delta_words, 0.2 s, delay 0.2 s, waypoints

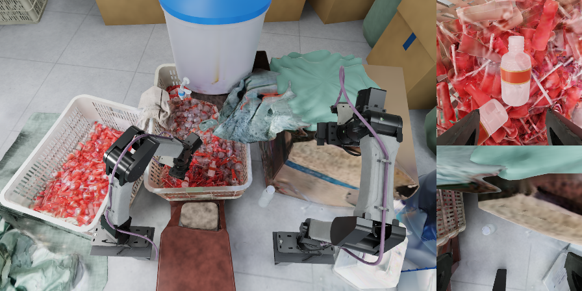R 377 675 431, -1 90 45, 100 2 -1, 90. L -141 1014 462, -12 99 12, 31 -7 95, 53. Camera 1324, 2 86 50, 100 -2 0

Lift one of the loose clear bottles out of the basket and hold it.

L down 9 away 2 tipnear 4 ccw 1 tipleft 2 close 1
